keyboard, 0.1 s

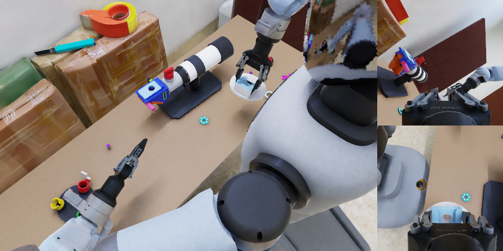R 178 762 596, -25 92 -29, -79 -2 62, 56. L -127 754 396, 51 -12 85, 38 -86 -35, 19. Camera 1415, 0 86 51, 100 0 0

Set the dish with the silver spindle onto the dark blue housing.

R> d1 r6 s2 k1 x41 L> d1 r1 w1 e1 j1 x1
